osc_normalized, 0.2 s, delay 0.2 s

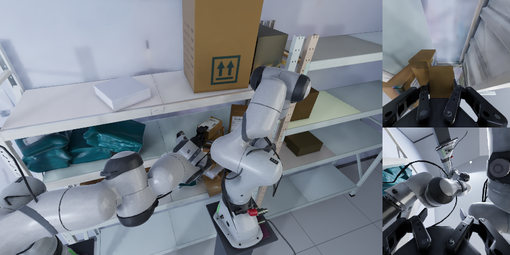R 189 -345 198, -7 90 43, -90 -24 35, 88. L 447 -398 140, 66 -75 -3, 2 -2 100, 57. Camera -445 -17 907, 76 -25 -61, -31 -95 0

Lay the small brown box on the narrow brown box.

[0.000, 0.000, 0.000, 0.000, 0.000, 0.000, -1.00, 0.001, 0.001, 0.003, -0.002, 0.004, 0.000, -0.67]
